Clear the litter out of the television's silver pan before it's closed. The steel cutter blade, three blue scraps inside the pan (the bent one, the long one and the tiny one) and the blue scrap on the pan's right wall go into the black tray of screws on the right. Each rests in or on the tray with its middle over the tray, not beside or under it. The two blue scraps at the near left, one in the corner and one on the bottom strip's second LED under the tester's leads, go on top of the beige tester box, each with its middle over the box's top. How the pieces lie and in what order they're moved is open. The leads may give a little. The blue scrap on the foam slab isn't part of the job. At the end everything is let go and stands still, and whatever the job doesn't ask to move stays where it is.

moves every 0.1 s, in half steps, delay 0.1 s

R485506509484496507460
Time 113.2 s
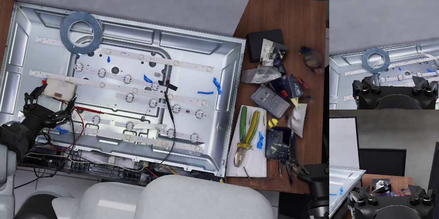C581 R595786277497528596600494504090e566725129 L428783311536552577590500457090e403742167

R467512518471492512460
R456502527469488510460
R454504527469486510462
R452504531469486510474
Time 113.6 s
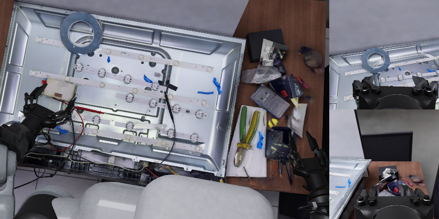C581 R588790279489550586599507509036e577724132 L428783311536552577590500457090e403742167

R454504535468486508487
R451504542468484506500
R449504546468484504500e637512591
R443504550470484502500e669472623
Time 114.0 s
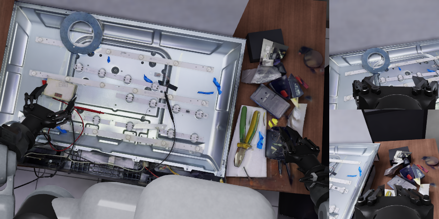C581 R580793285479569569598518513023e598725146 L428783311536552577590500457090e403742167

R437512544468480500500
R437520541468478496500
R445522544469478492500e642388719
R447522544471478488500
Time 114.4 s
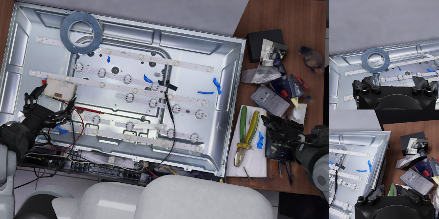C581 R567796293471582549596524517023e626710179 L428783311536552577590500457090e403742167

R455524543473478484500
R459530539474476478500
R457534541476474474500e449344768
R447536542480474473500
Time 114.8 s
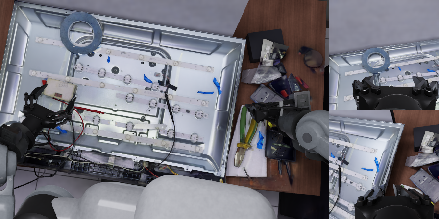C581 R558800302474591531595519524023e632682225 L428783311536552577590500457090e403742167

R447532540484476475500
R465520522491484485500
R471516522495486484500
R474518524495488484500e434478587
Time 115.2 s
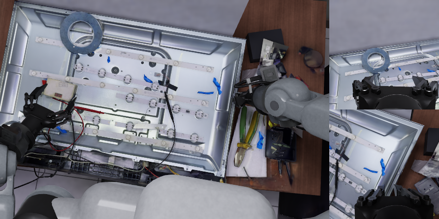C581 R551805308484596521594509534023e619671255 L428783311536552577590500457090e403742167

R466516526495486484500e428478585
R477512518497490488500
R481510515499492492500
R485510513499496492500
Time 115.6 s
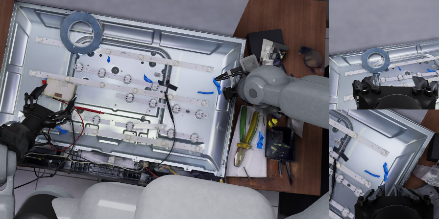C581 R546807312490598518592502540023e609668267 L428783311536552577590500457090e403742167

R487508513499496492500e456486535
R487506511498496494500e458484531
R491506511500496494500
R491504513500496494500
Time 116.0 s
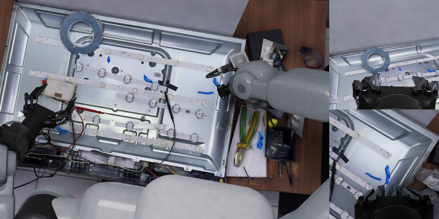C581 R544808314494598517591498542023e603667272 L428783311536552577590500457090e403742167

R489506509500496496500
R493504509
R496502504e479488512
R500500504e481486509
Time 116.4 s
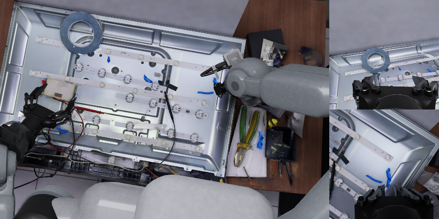C581 R542809315495598517590497544023e600666275 L428783311536552577590500457090e403742167

R502500504
hold
hold
hold
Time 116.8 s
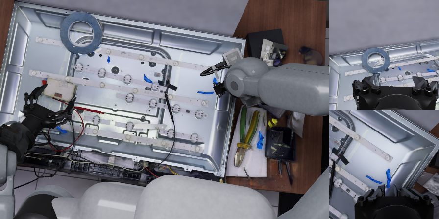C581 R542809315496598517590497544023e598666276 L428783311536552577590500457090e403742167

hold
R498518506
R497532510
R496528504
R496526502
R496526506
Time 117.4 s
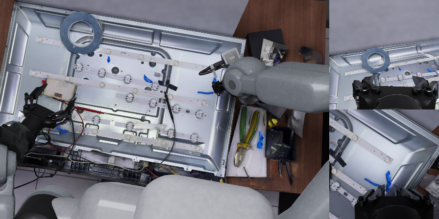C581 R542814317496598517590496544023e596668278 L428783311536552577590500457090e403742167

R498526504e481512517
R498520502e483508513
R500516500
R498516500
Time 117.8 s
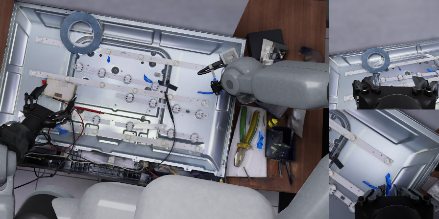C581 R541817318496598517590496544023e594671280 L428783311536552577590500457090e403742167

R500516500
R500516500
R500514500
R500510498
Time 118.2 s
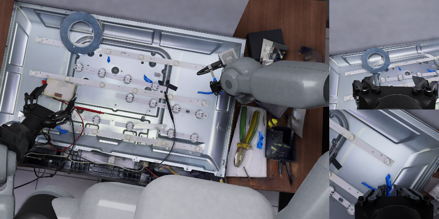C581 R541820319496598517590497544023e593672282 L428783311536552577590500457090e403742167

R500504498
hold
hold
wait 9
R500504498500498498486
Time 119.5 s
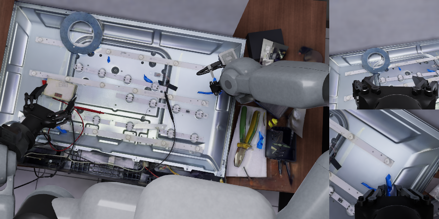C581 R541820319496598517590497544023e593673282 L428783311536552577590500457090e403742167

R500504498500498498486
R500504498500500500491
hold
hold
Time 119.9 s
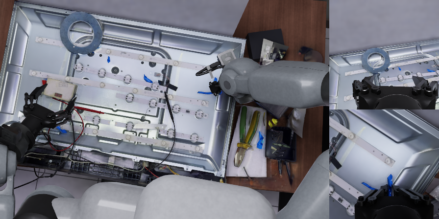C581 R541821319496598517590496544012e593672282 L428783311536552577590500457090e403742167

hold
R502502500500500500506
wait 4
R502484500
R502466500
R506442496500506500500
R510430493500510500500
R527446480500512500500
